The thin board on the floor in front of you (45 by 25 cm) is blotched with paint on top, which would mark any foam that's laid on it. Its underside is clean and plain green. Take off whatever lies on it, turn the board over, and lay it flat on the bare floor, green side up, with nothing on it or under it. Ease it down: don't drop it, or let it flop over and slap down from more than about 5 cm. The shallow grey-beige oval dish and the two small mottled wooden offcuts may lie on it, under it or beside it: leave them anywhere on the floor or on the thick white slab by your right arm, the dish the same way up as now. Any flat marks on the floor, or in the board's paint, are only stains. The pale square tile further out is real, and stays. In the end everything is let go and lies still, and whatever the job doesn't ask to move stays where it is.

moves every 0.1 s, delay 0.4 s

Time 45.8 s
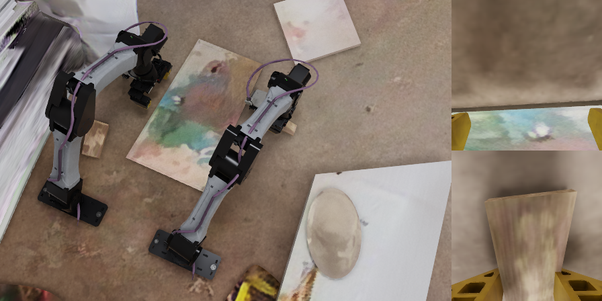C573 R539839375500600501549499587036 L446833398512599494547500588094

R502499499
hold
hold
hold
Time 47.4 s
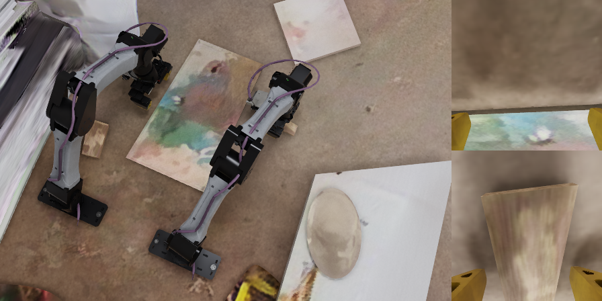C573 R540839375501600500550499587065 L446834398512599493547500588094

R459479496497538513500
R447489494496545516500
R443488496497549516500
R445482499499551514500
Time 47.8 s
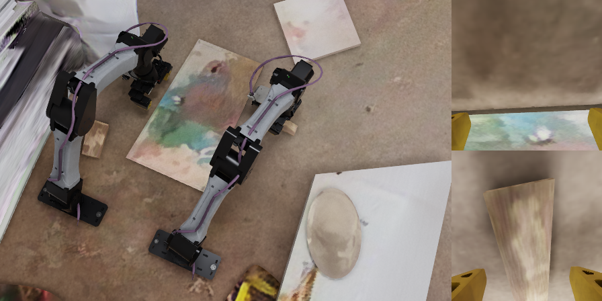C573 R539831376501600501561499579065 L446834398512599493547500588094

R448479504501553513500
R451480507502554512500 L500501500
R452482510502554512500 L501503500
R457488513502551511500 L501507500
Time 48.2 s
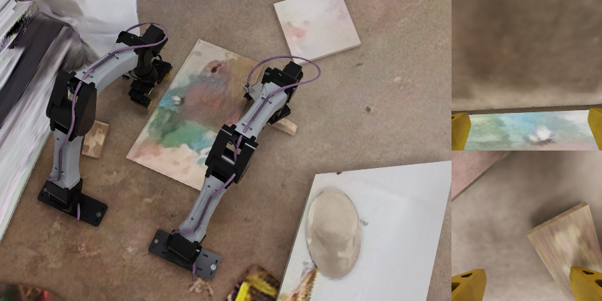C573 R524834371484599495588516545065 L446834398512599493547500588094

R462492515503548510500 L502510500
R473499517504539508500 L501513500
R483504519505530506500 L502514500
R492502520507519503500 L502514500
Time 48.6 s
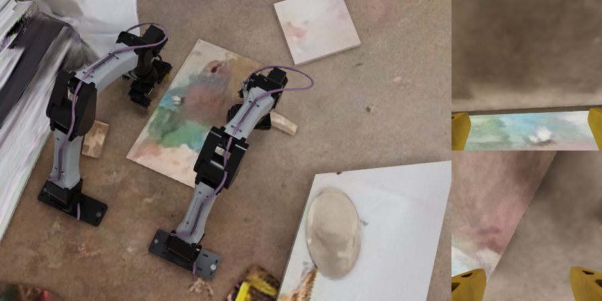C573 R509833369473596500596527495065 L446834397512599493547500588094

R495499518507510501500 L502512501
R495498515507505501500 L502510501
R495499513506502501500 L502509500
R495500513506500501500 L502509499
